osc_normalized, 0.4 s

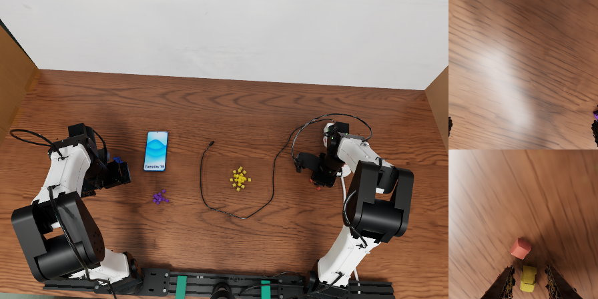R 337 -306 15, -1 0 -100, 93 -38 -1, 21. L 250 355 87, -1 -1 -100, 39 -92 0, 95. Camera -13 16 884, 46 0 -89, 5 -100 2

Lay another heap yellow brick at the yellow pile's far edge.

[0.001, 0.000, -0.002, 0.007, 0.003, -0.001, 0.99, 0.000, 0.000, 0.000, 0.000, 0.000, 0.000, -0.99]
